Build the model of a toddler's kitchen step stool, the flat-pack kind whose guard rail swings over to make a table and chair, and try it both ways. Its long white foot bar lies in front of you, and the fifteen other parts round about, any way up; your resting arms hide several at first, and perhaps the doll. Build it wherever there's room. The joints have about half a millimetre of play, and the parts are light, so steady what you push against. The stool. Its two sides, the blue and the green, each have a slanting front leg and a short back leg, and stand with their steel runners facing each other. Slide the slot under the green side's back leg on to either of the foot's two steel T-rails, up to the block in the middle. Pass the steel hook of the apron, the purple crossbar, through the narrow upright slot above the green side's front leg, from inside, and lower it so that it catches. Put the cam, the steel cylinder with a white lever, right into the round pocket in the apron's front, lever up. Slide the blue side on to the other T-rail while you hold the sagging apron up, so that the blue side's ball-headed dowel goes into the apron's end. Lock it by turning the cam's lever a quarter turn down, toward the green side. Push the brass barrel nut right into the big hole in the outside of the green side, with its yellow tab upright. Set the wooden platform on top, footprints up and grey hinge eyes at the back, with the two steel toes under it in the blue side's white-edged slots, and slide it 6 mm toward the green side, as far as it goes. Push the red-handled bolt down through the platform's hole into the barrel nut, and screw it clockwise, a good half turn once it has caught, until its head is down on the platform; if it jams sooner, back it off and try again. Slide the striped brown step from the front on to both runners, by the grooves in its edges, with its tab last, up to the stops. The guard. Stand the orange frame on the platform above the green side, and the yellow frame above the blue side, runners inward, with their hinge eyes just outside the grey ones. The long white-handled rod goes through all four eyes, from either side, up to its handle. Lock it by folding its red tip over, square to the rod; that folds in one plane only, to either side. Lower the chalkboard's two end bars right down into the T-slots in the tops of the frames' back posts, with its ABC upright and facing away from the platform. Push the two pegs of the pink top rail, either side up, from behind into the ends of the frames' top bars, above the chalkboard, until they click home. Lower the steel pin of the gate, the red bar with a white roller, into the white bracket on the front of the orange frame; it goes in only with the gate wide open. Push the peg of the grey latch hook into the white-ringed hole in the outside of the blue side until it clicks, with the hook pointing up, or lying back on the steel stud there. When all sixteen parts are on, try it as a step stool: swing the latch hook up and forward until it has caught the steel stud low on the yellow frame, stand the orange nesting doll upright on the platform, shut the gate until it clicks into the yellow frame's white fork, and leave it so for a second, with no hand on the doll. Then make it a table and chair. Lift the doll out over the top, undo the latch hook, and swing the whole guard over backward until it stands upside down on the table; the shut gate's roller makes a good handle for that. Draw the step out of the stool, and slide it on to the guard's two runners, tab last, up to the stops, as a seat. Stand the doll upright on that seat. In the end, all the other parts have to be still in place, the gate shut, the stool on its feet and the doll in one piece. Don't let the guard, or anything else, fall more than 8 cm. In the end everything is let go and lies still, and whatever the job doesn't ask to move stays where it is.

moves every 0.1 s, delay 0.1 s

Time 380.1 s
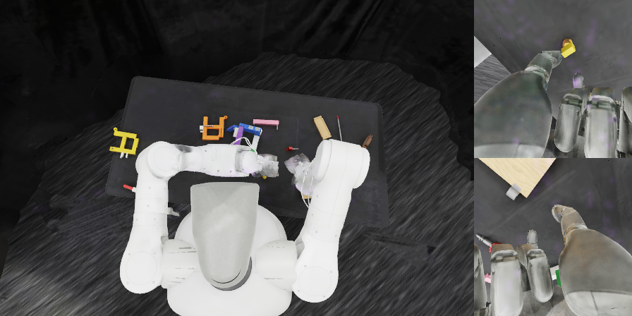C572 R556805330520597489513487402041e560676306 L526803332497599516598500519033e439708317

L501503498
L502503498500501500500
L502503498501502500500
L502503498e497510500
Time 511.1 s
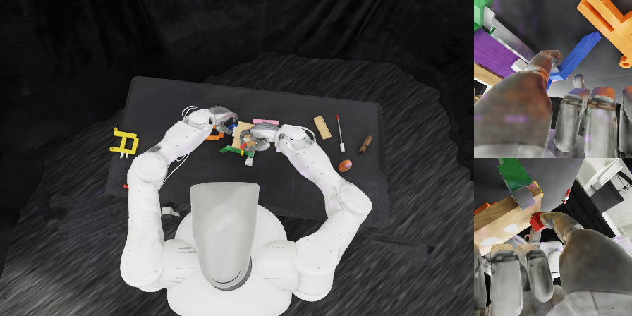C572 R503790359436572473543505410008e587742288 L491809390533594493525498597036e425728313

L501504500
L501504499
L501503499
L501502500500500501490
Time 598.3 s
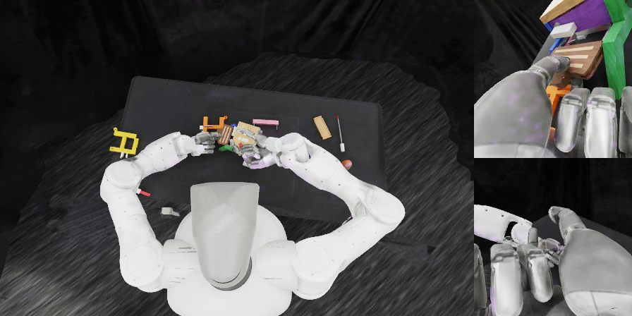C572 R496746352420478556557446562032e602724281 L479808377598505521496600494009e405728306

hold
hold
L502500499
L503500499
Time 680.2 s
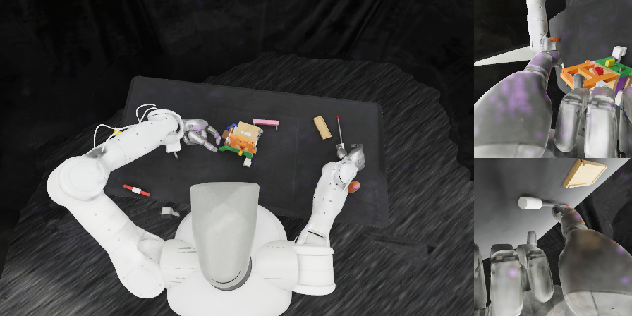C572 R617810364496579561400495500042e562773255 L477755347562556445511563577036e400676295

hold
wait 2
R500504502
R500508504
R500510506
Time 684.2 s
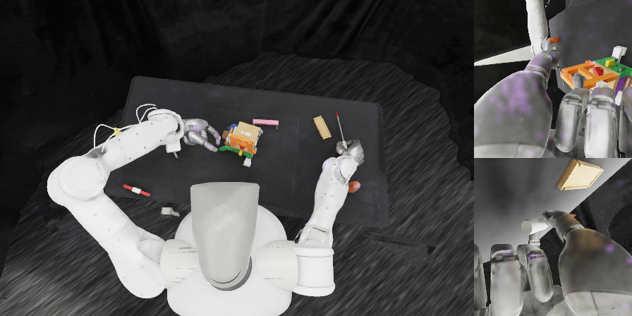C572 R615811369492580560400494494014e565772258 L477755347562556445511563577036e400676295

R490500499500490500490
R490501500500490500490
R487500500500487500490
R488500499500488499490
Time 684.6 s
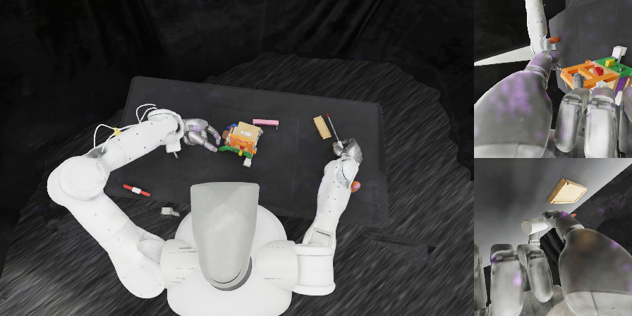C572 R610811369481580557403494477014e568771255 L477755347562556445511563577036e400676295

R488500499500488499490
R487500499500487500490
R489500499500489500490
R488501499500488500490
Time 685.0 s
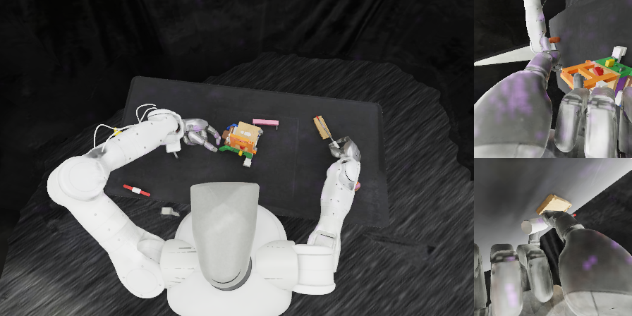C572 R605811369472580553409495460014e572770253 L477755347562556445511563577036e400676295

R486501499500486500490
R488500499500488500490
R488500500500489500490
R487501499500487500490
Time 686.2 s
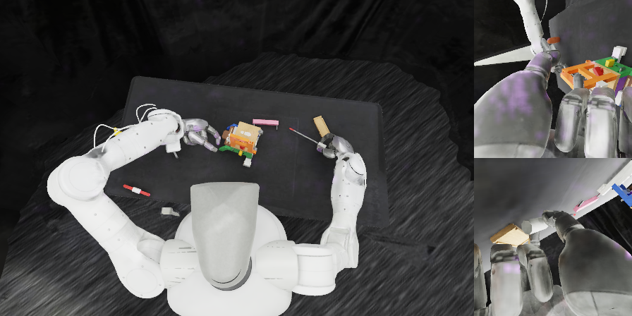C572 R589812368448580530444494418014e584763256 L477755347562556445511563577036e400676295

R487500499500487500490
R489500499500488500490
R490500500500489500490
R489500500500489500490
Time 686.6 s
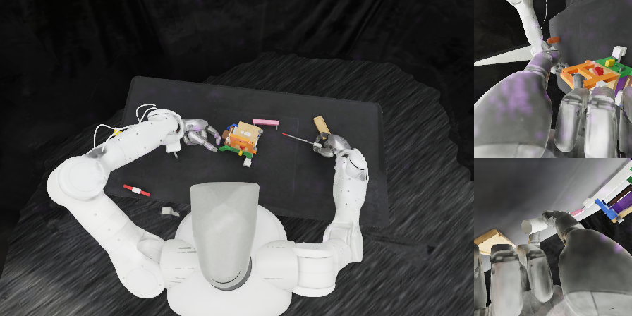C572 R584813368443580520459494409014e586760260 L477755347562556445511563577036e400676295

R489500500500489500490
R492500500500492500490
R494501500500494500490e506492507
R493503499500494500490e506491508
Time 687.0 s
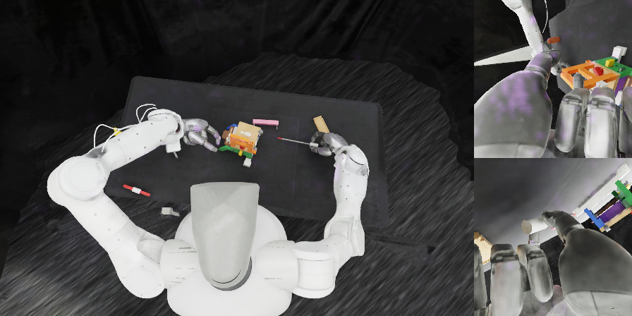C572 R580813368441580512472493404014e587758265 L477755347562556445511563577037e400676295

R494502500500493499490
R494502500500494500490
R497501501501496500490
R498503500
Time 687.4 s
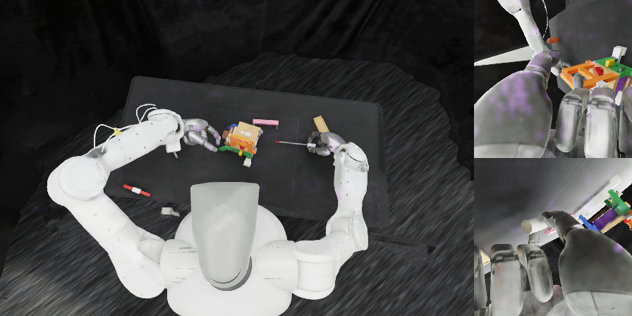C572 R578814368440580507480494402014e589755268 L477755347562556445511563577037e400676295

R498504500
R498504500500499500490e503494505
R499503500e504493506
R501503501
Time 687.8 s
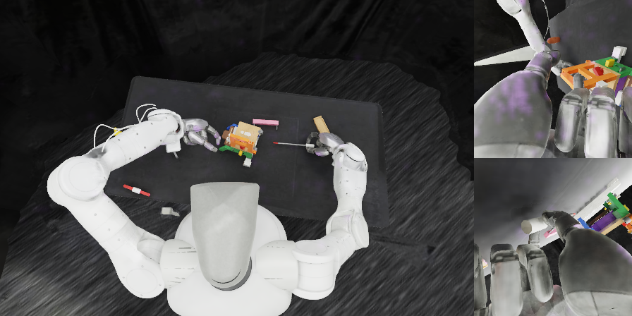C572 R577816368440580506482494402014e589755269 L477755347562556445511563577037e400676295

R499504501500499500490
R499503500
R499503500
R499502500
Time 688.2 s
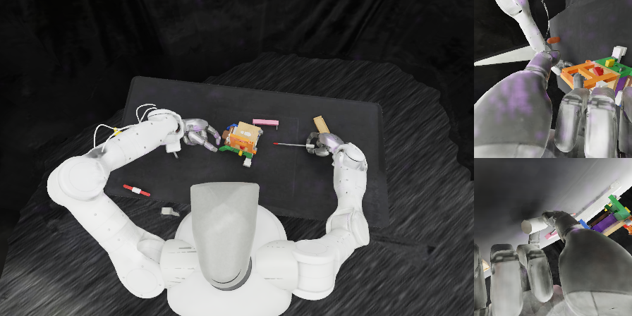C572 R577817368440580505483494402014e589754271 L477755347562556445511563577037e400676295

R499502500e503495504
R500503500e503494505
R501503501
R500503501
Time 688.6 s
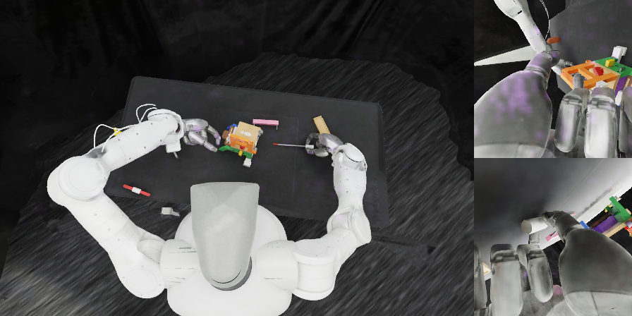C572 R577819368440580505483494402013e590753271 L477755347562556445511563577037e400676295

R499503500
R500502500
R500502500
hold
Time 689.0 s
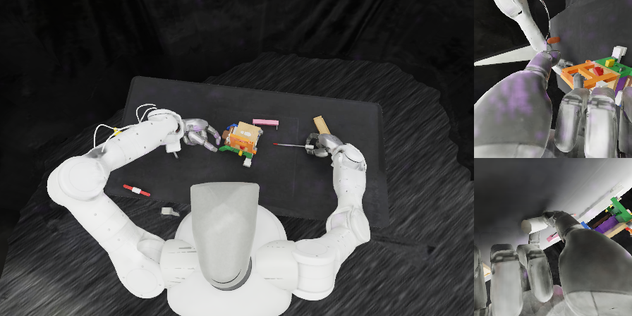C572 R577820368440580506483494402013e589753272 L477755347562556445511563577037e400676295

hold
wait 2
R499500500500499500514
R500500500500499500510
R500500500500500500507
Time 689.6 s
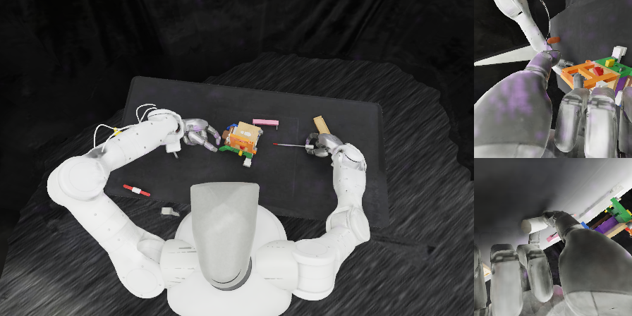C572 R577820368440580505483494402016e589753273 L477755347562556445511563577037e400676295

hold
hold
hold
R501500499500500500518
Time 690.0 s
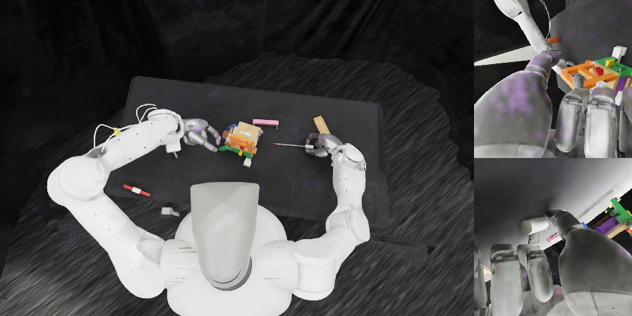C572 R577820368440580505483494402019e589753273 L477755347562556445511563577037e400676295

R503499499500500500518
R503500499500500500510
R503500498
R502500499
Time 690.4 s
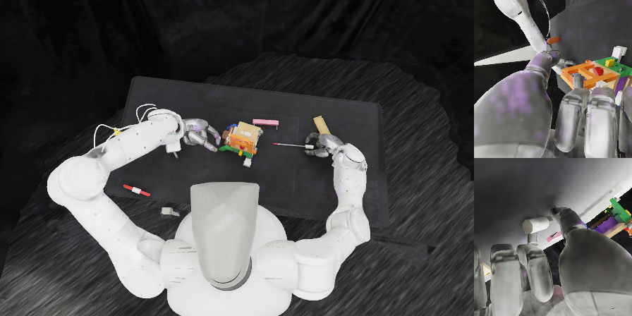C572 R578820367440580505483494402035e589753273 L477755347562556445511563577037e400676295

hold
Re503496502
Re503496502
hold
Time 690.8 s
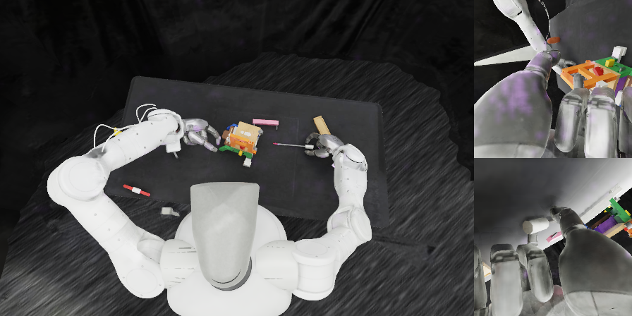C572 R578820367440580505483494402035e590752272 L477755347562556445511563577037e400676295

hold
hold
hold
hold
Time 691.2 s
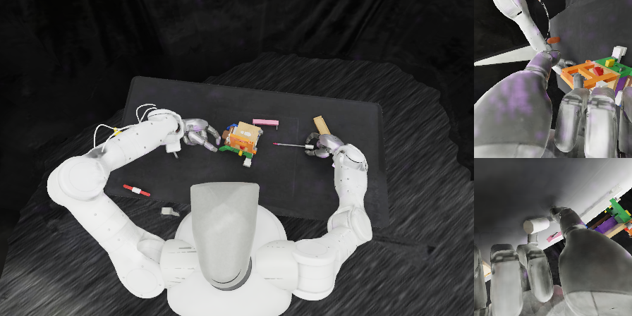C572 R578820367440580505483494402035e590752272 L477755347562556445511563577037e400676295

hold
R502496500
R504493500
R505490499
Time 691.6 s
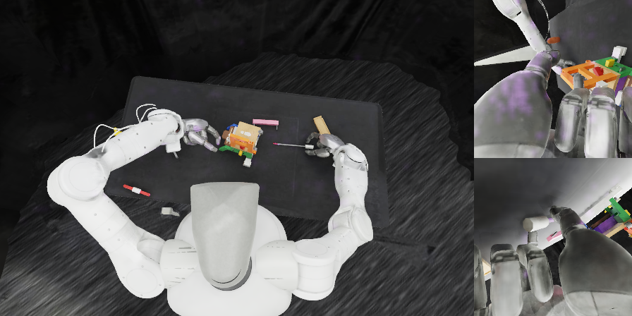C572 R578818367440580505483494402035e591751272 L477755347562556445511563577037e400676295

R505488499
R506487500
R504491500
R503491500499499496500e511489497
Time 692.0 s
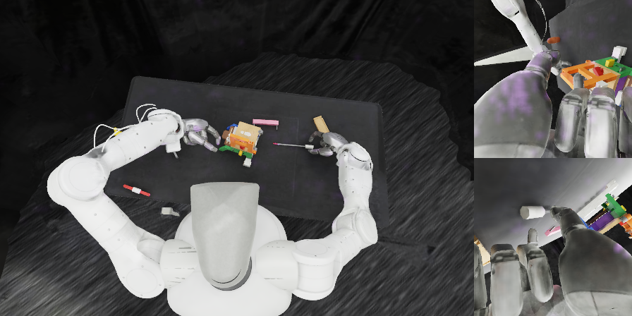C572 R580814367440580505483494402035e594749270 L477755347562556445511563577037e400676295

R503489500499499492500e515486494
R502491500500499487500
R497497499499499484500
R496499500499498482500
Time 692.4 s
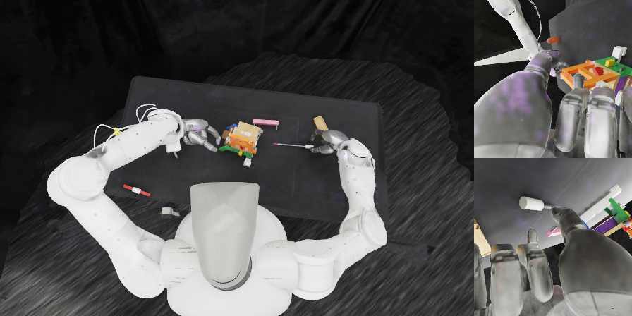C572 R581810367453588504484495401035e598745268 L477755347562556445511563577037e400676295

R496500500499498481500
R495499500499498482500
R495499500499498482500
R495499501499499482500
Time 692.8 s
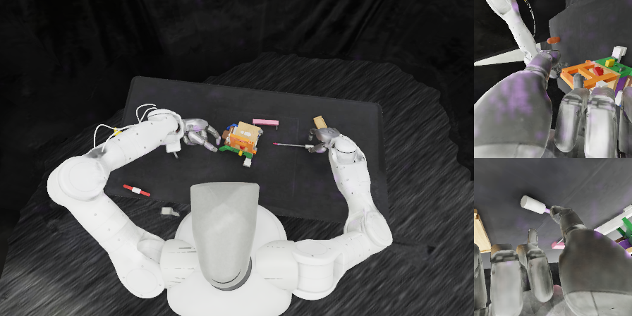C572 R579810367479598500485497401035e600743267 L477755347562556445511563577037e400676295

R495499501499499482500
R496499500499499490500e501495506
R497499500499499491500e501494506
R498499501499499487500
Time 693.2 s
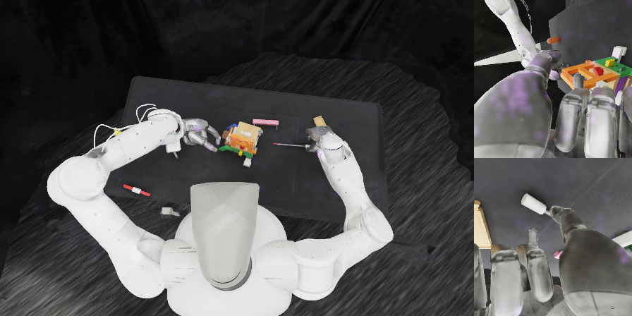C572 R577810368500600498486498401035e600742269 L477755347562556445511563577037e400676295

R496499501500498489500
R496500500500498489500
R496500500499499487500
R495500500499499488500
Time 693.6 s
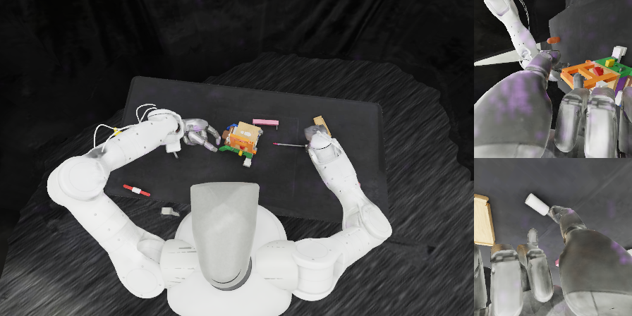C572 R576809368519598497488499401035e599741272 L477755347562556445511563577037e400676295

R496499501499499488500e498492513
R496499501499499487500e497490515
R497499501499499488500
R496500500499498489500
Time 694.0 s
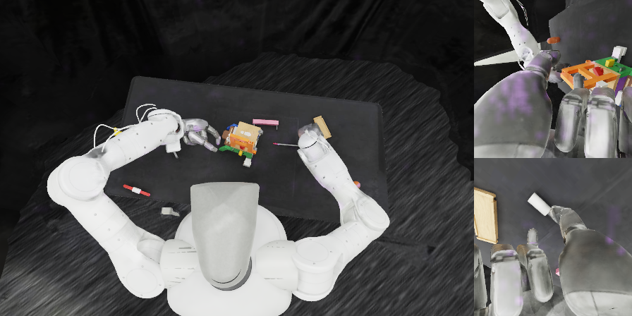C572 R575809368537593495489499401035e597740277 L477755347562556445511563577037e400676295

R496500500500498487500
R496500500500499490500
R497500500499500494500e497491511
R499499500499500495500e499489511
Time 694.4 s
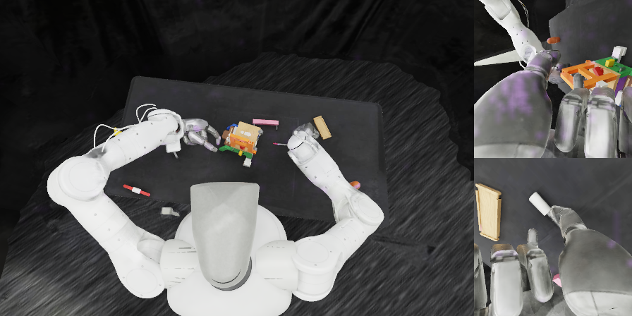C572 R573809368551586495491500400035e594740280 L477755347562556445511563577037e400676295

hold
hold
hold
hold
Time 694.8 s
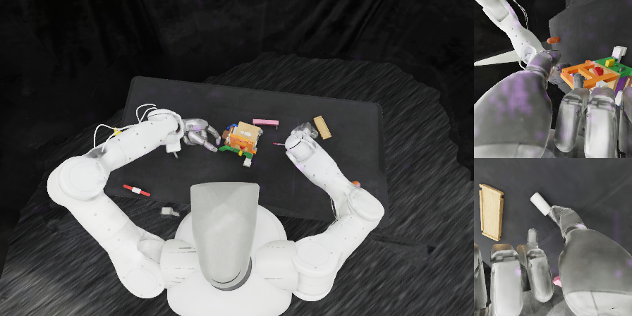C572 R573809368554584495491500400035e594738283 L477755347562556445511563577037e400676295

R502505499501501500500
R504509498501502500500
R505512498
R505513499
R504513499
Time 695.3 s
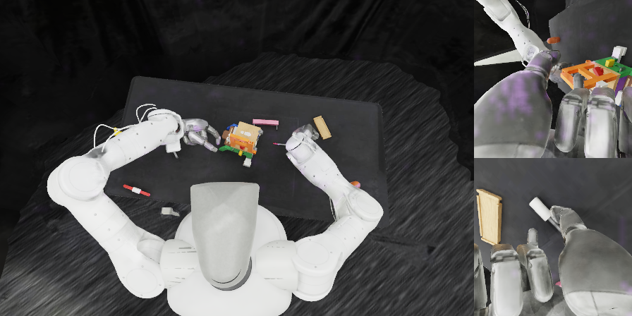C572 R575813368554584494489501401035e594739282 L477755347562556445511563577037e400676295

R503509499
R502508499
R503510500e499497504
R502508500500500500496e499496504
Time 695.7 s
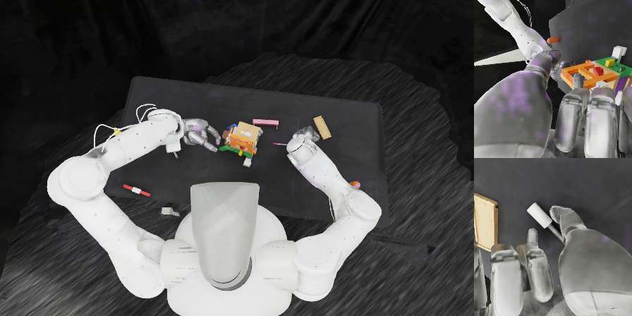C572 R576817367553584494489500401035e593740282 L477755347562556445511563577037e400676295

R501504501
R500504500501500500493
R499503501500500500494
R499503501500500500492
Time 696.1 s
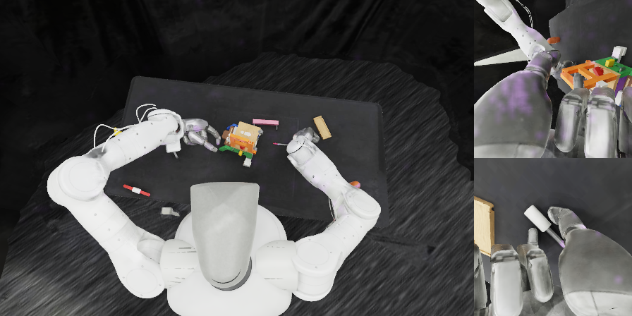C572 R577819368553584495489501401029e593740283 L477755347562556445511563577037e400676295

R499503501500500500495
R499502500500500499495
R499502499
R500502499500500500481
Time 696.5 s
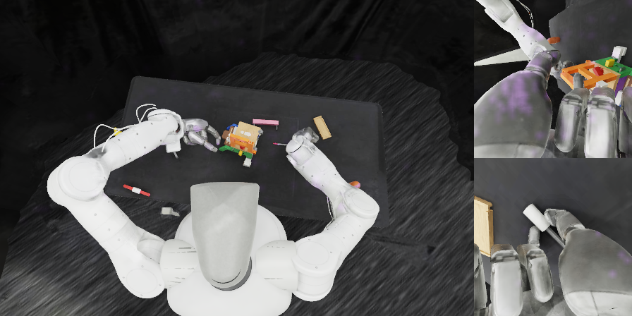C572 R576820368554584495488501401019e592740284 L477755347562556445511563577037e400676295

R500501500500500500483
R500500500500500500489
R500500499500500500489
R500501500500500500489
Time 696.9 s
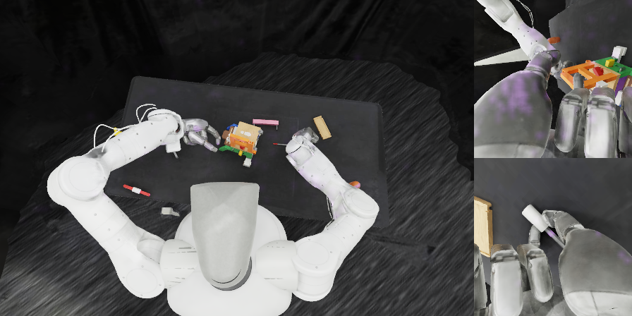C572 R576820368554584495488501401014e592740284 L477755347562556445511563577037e400676295

R500496500
R500492500
R500487501
R500485501
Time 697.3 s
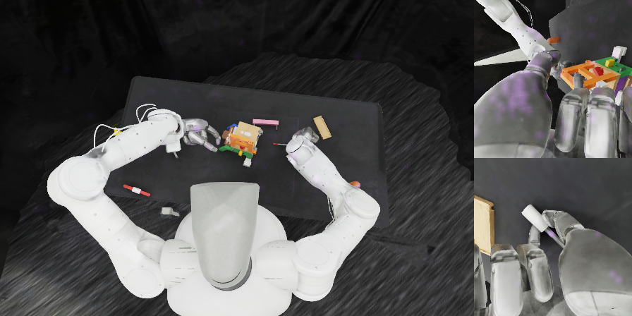C572 R576818368554584495489501401014e593740283 L477755347562556445511563577037e400676295

R501485501
R501491501
R500493501
R500491500
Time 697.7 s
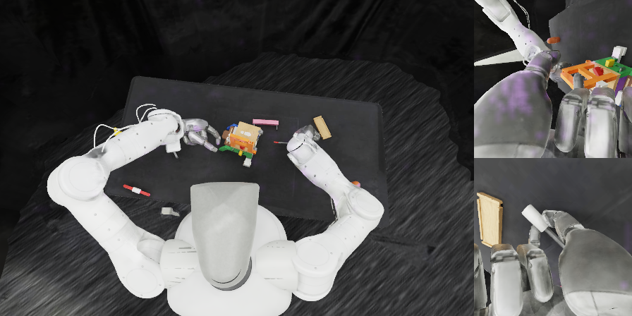C572 R576813368554584495489501401014e594738283 L477755347562556445511563577037e400676295

R501493501
R501497501
hold
hold
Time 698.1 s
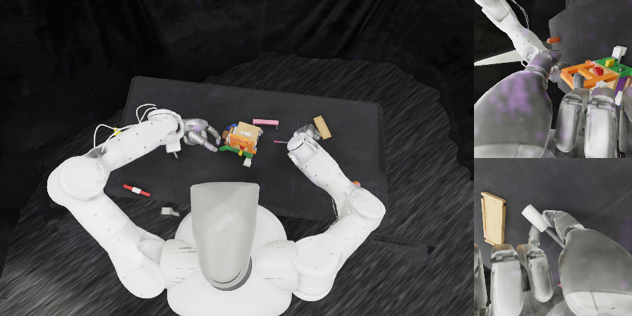C572 R577811368554584495488501401014e595737283 L477755347562556445511563577037e400676295

R501497495499501502490
R502495490497503504490
R503495487497504504490
R502495487497504505490
R503495487497504505490
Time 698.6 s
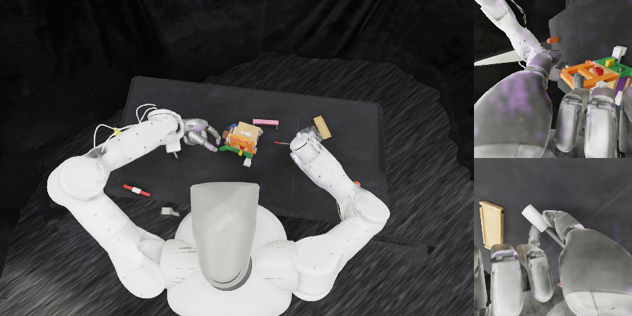C572 R577810364549587489484497401014e598736280 L477755347562556445511563577037e400676295

R503494488497503505490
R502495491497503503490
R500496490497504504490
R499496488497504505490
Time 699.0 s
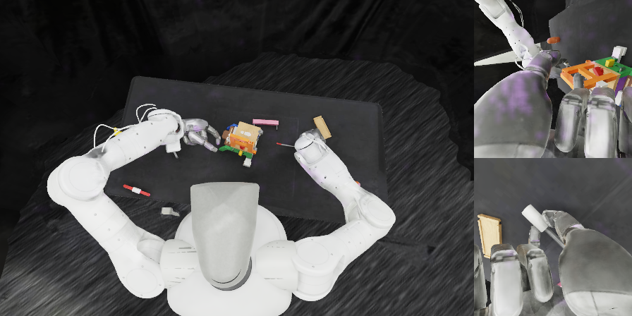C572 R577807359542589483480491403014e600734277 L477755347562556445511563577037e400676295

R500495487496504505490
R499494487496505506490
R500496492498503504490
R499497492497503504490
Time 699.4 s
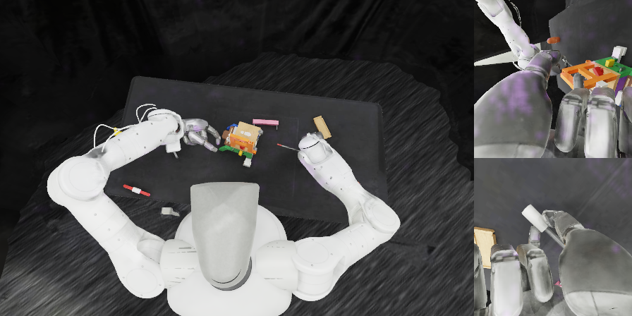C572 R577805354533591476475484405014e603733274 L477755347562556445511563577037e400676295

R497496488496505506490
R497495487496505506490
R497495488496505506490
R497495489496505506490
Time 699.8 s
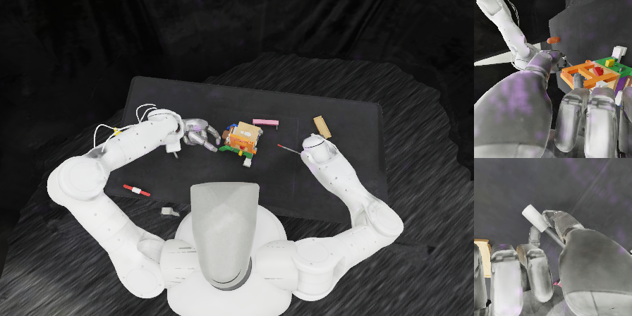C572 R575804349523592469470477407014e604732272 L477755347562556445511563577037e400676295

R497495488496505506490
R496495488496505506490
R496496489496505505490
R496496489496505506490
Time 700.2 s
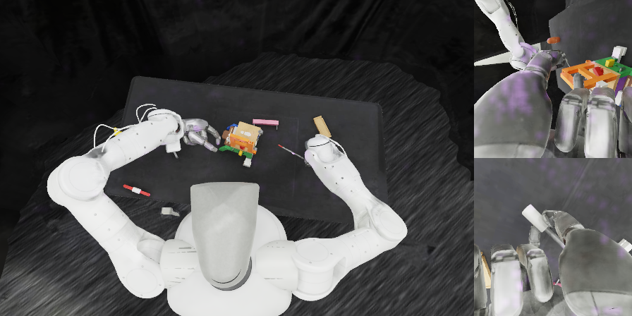C572 R573802344512592462466468412014e606731270 L477755347562556445511563577037e400676295

R495496489496505506490e507484499
R495495489496505506490e508472504
R497495491496505505490
R496496491496505505490
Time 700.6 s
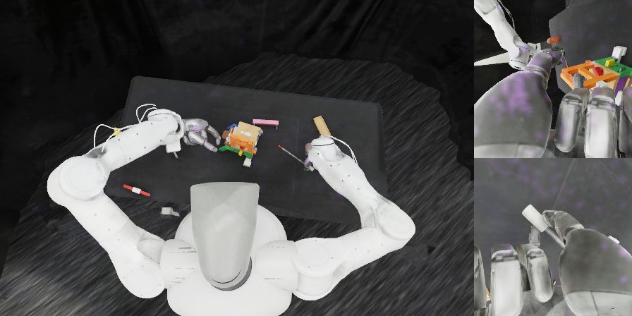C572 R571800339500590456463459416014e608724270 L477755347562556445511563577037e400676295

R494496490496506506490
R493495490496506506490e503482501
R495496492497505505490
R494496492497504505490
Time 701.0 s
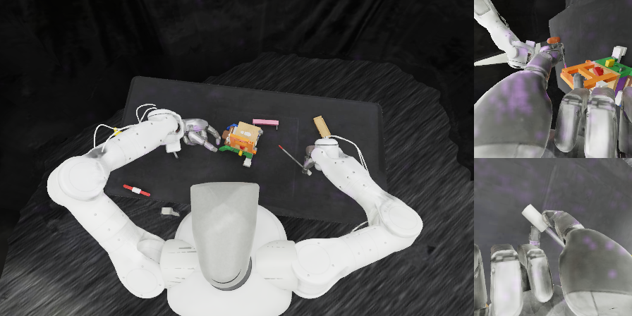C572 R568798335487586451461450423014e610716271 L477755347562556445511563577037e400676295

R492496490496505506490
R492496490495506507490
R494497493496505506490
R493497493496504505490
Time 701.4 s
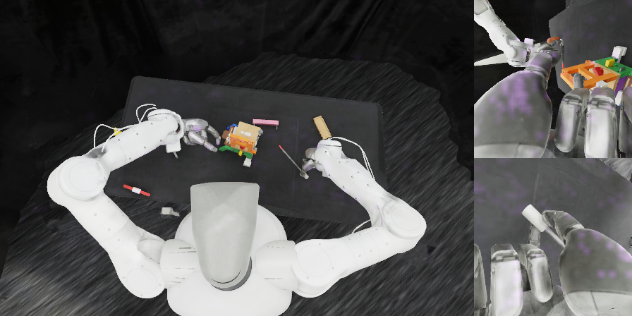C572 R565797331476582447461442428014e610714270 L477755347562556445511563577037e400676295

R491497491496505506490
R491497491496506507490
R493498492496505506490
R491498493496504506490
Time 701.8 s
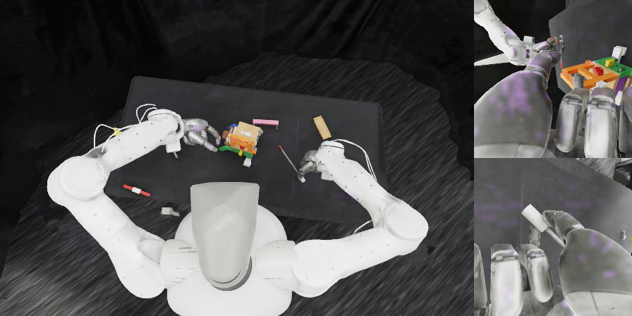C572 R561796327465576445461435435014e611713269 L477755347562556445511563577037e400676295

R489497492496505506490
R489497492496505506490
R492497493496505506490
R491498493496505506490
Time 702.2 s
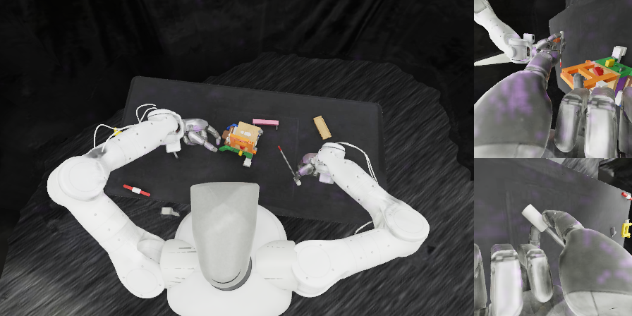C572 R557795324454568443463427442014e611712268 L477755347562556445511563577037e400676295

R489498493496505506490e500493501
R488498493496505506490e500492502
R490498494497505506490
R489498494496505506490
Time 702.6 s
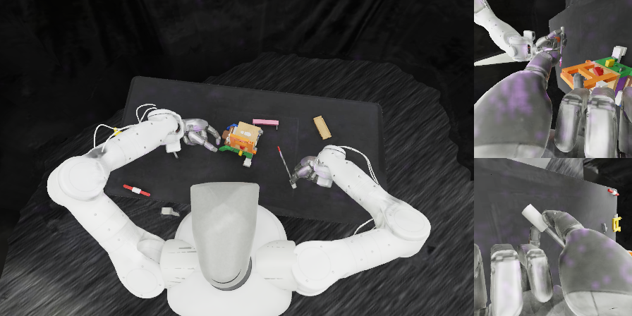C572 R552794321444560443466421449014e611710268 L477755347562556445511563577037e400676295

R488498493496505506490
R488499493496504506490
R489499494496505506490
R488499495496505506490
